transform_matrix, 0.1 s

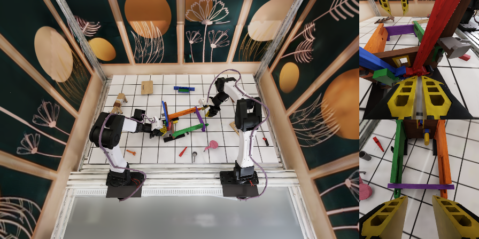R 372 -146 90, -20 57 -80, 95 32 0, 43. L 274 98 40, 4 -90 -43, -100 -5 0, 4. Camera -182 3 951, 51 1 -86, -1 -100 -1
right matrix: -0.257 0.946 -0.195 0.372 0.757 0.323 0.568 -0.146 0.601 -0.001 -0.799 0.090; gripper: 0.043
left matrix: 0.022 -0.999 0.041 0.274 -0.428 -0.046 -0.903 0.098 0.904 0.002 -0.428 0.040; gripper: 0.004

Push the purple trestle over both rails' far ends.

right matrix: -0.251 0.947 -0.200 0.372 0.758 0.321 0.568 -0.146 0.602 -0.008 -0.798 0.092
left matrix: 0.022 -0.999 0.037 0.272 -0.427 -0.043 -0.903 0.100 0.904 0.004 -0.428 0.041; gripper: 0.003
